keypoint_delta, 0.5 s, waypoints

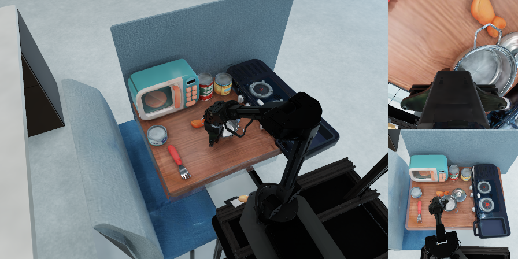R 71 698 519, 7 98 16, 42 -18 89, 10. Camera 752, 0 78 62, 100 0 0

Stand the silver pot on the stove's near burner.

R683468565496498511478501497
